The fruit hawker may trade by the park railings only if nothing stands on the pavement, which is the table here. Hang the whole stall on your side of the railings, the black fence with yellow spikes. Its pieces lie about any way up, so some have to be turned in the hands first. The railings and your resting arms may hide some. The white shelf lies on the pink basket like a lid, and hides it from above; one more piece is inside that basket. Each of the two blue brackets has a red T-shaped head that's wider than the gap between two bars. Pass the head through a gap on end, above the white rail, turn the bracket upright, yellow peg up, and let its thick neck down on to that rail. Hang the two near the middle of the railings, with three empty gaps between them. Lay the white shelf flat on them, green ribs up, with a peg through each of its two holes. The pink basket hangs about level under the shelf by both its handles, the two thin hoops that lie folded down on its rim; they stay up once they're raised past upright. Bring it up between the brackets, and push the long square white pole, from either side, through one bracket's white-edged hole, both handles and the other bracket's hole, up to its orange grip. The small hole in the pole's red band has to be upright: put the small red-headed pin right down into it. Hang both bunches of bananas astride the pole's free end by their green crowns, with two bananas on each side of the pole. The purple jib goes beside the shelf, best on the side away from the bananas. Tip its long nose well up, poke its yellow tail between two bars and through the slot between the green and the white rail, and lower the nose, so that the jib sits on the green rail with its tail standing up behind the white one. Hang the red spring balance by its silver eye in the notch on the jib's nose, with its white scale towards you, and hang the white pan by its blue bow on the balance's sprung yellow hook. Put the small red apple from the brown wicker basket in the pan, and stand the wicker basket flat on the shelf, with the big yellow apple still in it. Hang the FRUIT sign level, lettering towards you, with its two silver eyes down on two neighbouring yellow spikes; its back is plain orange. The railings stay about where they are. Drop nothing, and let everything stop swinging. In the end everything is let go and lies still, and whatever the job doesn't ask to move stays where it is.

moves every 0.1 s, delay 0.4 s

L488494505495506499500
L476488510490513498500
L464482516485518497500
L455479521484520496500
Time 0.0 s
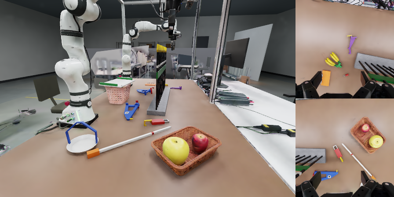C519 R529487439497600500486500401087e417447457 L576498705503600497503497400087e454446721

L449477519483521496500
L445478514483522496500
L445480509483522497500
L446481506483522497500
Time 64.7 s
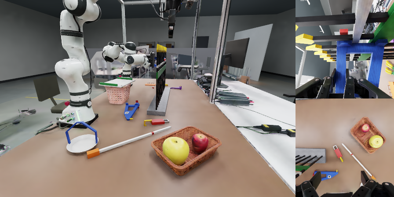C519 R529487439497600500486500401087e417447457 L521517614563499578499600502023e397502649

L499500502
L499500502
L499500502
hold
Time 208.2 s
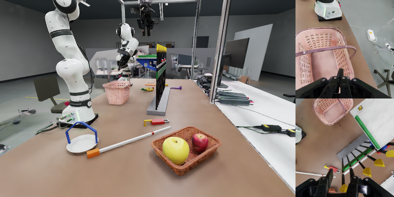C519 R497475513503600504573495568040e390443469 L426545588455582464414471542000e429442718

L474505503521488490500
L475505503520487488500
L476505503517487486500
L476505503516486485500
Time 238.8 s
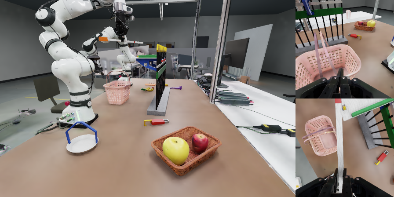C519 R452483528499600499587501451012e351461495 L396550568572551453445500417000e408454682

R520485531
R522486532500499501490
R524486533500498501490
R528487537500497500490
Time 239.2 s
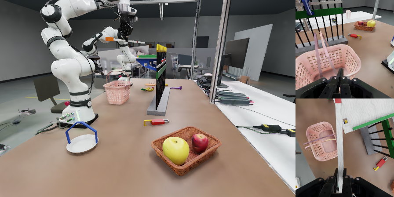C519 R458482537499600499589501454012e358457495 L396550568572551453445500417000e408454682

R522487528
R524487526500498500490e545485487
R526487526500498499490e549485486
R529489531500497499490
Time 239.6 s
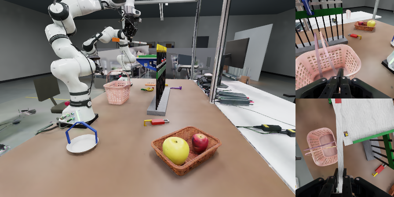C519 R464483547498600500591501458012e367454496 L396550568572551453445500417000e408454682

R522487523
R523488522500498500490
R526489523500497499490
R530492527500497498490
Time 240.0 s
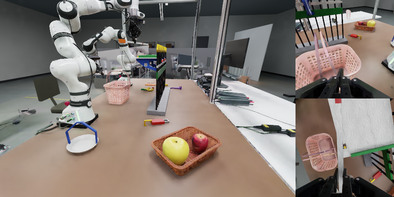C519 R472485557499600499593501462012e378452496 L396550568572551453445500417000e408454682

R534496526499496497490
R535499526499495496490
R534502525498494496490
R526501519497496496490
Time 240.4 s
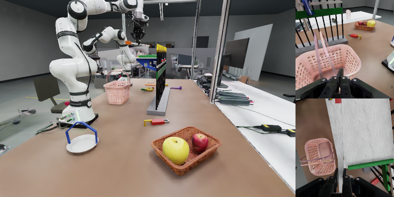C519 R480487567497600500595503468012e392451498 L396550568572551453445500417000e408454682

R523503516496496496490
R518502513496496496490
R515500511496496497490
R513499508497496497490
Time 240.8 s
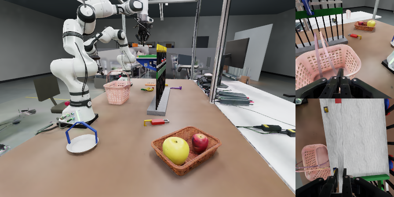C519 R490491574497600502596503473012e401455504 L396550568572551453445500417000e408454682

R511497506497497497490
R508495505497497498490
R506493505498498498490
R505493505498498498490
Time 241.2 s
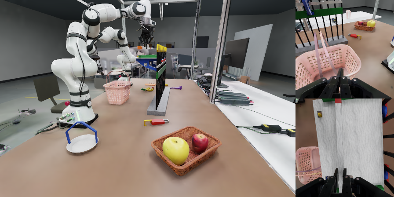C519 R495495578499600500597501477012e406460509 L396550568572551453445500417000e408454682

R504493504498498498490
R504493504497498498490
R502492503498498498490
R501490501498499498490
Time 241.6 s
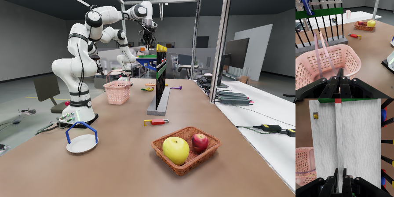C519 R499497580499600500598501479012e408462511 L396550568572551453445500417000e408454682

R499489500498500498490
R498488501
R497488501
R498488500
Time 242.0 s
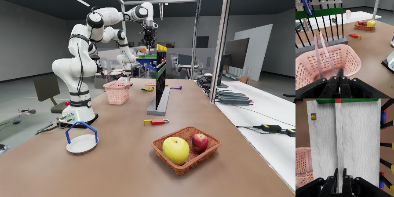C519 R500498580500600500598500481012e410463512 L396550568572551453445500417000e408454682

R497489500
R497492498
R498496498
R500499498
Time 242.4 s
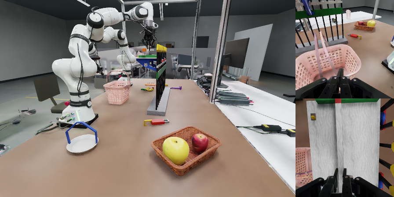C519 R500498581500600500598500482012e410464512 L396550568572551453445500417000e408454682

R500501498
R501501498
hold
hold
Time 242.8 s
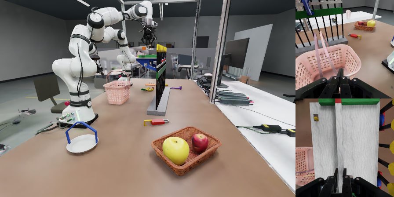C519 R499495581501600499598499482012e411464512 L396550568572551453445500417000e408454682

hold
hold
hold
R498508500
